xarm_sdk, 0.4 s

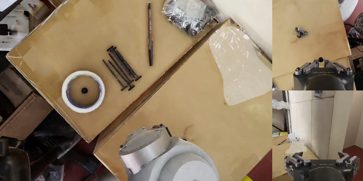R 420 -342 180, 93 26 -28, 27 -96 1, 102. L 480 96 112, 0 0 -100, -48 88 0, 14. Camera 593 151 720, -3 -7 -100, 2 -100 7
right.set_servo_cartesian([420.0, -342.3, 180.5, 178.6, -73.9, 17.0])
right.set_gripper_position(850)
left.set_servo_cartesian([480.2, 96.2, 111.6, -179.9, -0.3, -151.4])
left.set_gripper_position(117)

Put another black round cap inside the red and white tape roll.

left.set_servo_cartesian([506.9, 138.5, 101.9, -180.2, 0.2, -145.9])
left.set_gripper_position(0)
